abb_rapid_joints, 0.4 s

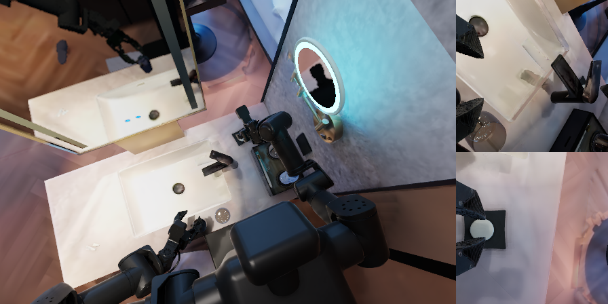R joints -24 -6 10 -90 -39 85 -29, 493 -152 98, 35 6 -93, 15 -99 0, 26. L joints 42 104 -31 -138 49 -8 27, 199 210 168, 46 -45 -76, -70 -71 0, 56. Camera 179 51 1207, 22 -8 -97, -36 -93 0
T_ROB_R: MoveAbsJ [-23.9,-6.0,10.4,-89.6,-39.2,85.3,-29.4], vmax, fine, tool0;
T_ROB_R: g_MoveTo 25.9;
T_ROB_L: MoveAbsJ [42.1,103.9,-31.5,-137.9,49.4,-8.2,27.2], vmax, fine, tool0;
T_ROB_L: g_MoveTo 55.9;

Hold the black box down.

T_ROB_R: MoveAbsJ [-5.3,-6.6,5.9,-109.7,-44.7,81.6,-38.0], vmax, fine, tool0;
T_ROB_R: g_MoveTo 26.0;
T_ROB_L: g_MoveTo 55.8;
